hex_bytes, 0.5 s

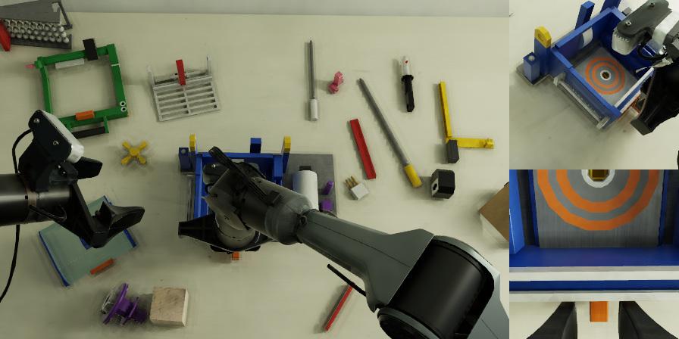R 0 797 239, -1 100 3, 100 1 0, 25. L -162 638 258, 64 68 36, 66 -23 -72, 98. Camera 849, 3 91 42, 100 -4 0

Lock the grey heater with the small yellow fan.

6E064272DB0E9235A1BC093F5AC9199ED59E4E6369
